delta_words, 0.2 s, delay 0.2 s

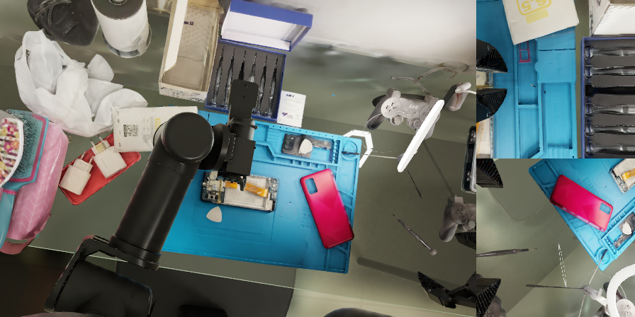R 537 880 -104, -28 90 32, 75 0 66, 105. L 113 966 88, 1 100 2, 99 -1 -17, 20. Camera 1001, 15 98 10, 99 -15 0

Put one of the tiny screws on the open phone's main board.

R right 0 tipaway 0 L right 10 down 14 away 31 tipnear 8 cw 3 tipleft 2 close 9
